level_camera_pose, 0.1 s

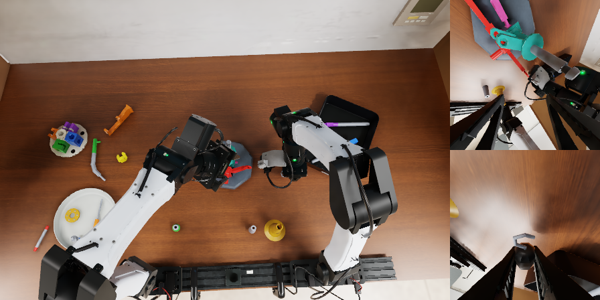R 213 860 258, 19 95 -23, 9 22 97, 26. L 14 724 239, 57 80 20, 46 -51 73, 64. Camera 903, 0 93 37, 100 0 0
R553715315519595477509522597026 L503681310557580520546449573064

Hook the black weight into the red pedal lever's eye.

R548708304484593466511536593000
